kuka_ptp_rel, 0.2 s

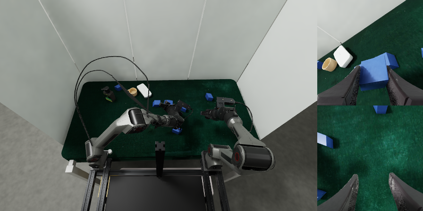R joints -5 61 -25 0 30 1, 229 -325 141, 47 -2 -88, -11 -99 -3, 50. L joints -70 137 -91 75 65 -88, 340 -78 95, 88 16 -45, -12 -84 -53, 38. Camera -242 -12 941, 56 0 -83, 0 -100 0

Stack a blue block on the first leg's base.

R: PTP_REL {A1 0.15, A2 -0.10, A3 -0.05, A4 -0.15, A5 0.12, A6 0.27}
R: GRIP(50.4)
L: PTP_REL {A1 0.45, A2 3.31, A3 -2.79, A4 1.44, A5 0.17, A6 -4.20}
L: GRIP(26.4)
